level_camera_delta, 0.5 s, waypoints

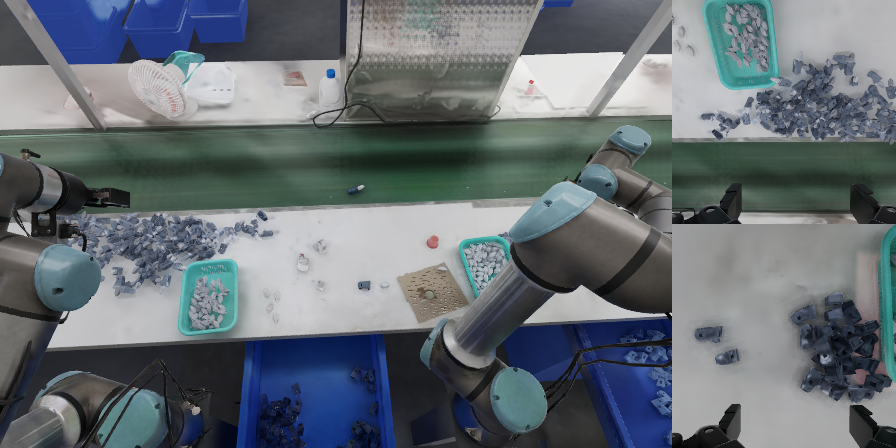R 668 900 613, 0 100 -1, -100 0 -8, 88. L -467 618 450, -1 88 48, -100 1 -4, 88. Camera 1047, 1 84 55, 100 -1 0

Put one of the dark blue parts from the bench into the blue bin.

R548531482500428500500
